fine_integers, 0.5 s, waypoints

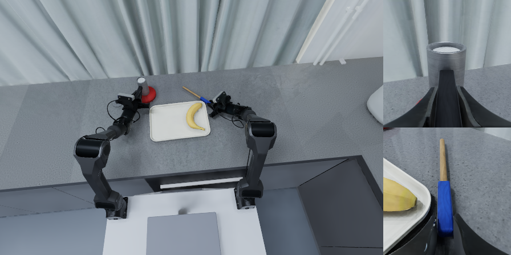R 479 -186 19, 64 63 -44, 70 -71 1, 15. L 512 186 101, 96 -26 -10, -26 -97 0, 18. Camera -178 -44 917, 50 -3 -87, -7 -100 -1
47876,-18561,1884,-21972,-9105,-13687,1530,51203,18560,10058,21901,-2942,19815,1783

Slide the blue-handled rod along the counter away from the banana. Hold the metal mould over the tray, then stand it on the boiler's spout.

49718,-20562,2012,-22888,-7806,-14188,0,50951,18522,12658,21328,-2857,20377,0
